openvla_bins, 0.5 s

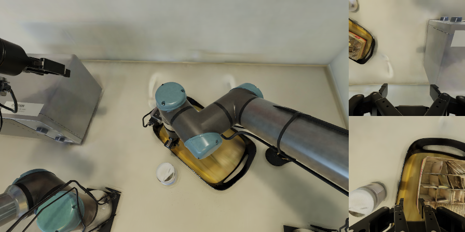R 19 95 683, 10 47 88, 54 -77 35, 34. L -359 -131 519, 17 1 98, -98 -11 17, 87. Camera 781, -10 -46 -88

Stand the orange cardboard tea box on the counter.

131 128 138 129 128 128 94 128 128 128 128 128 128 255
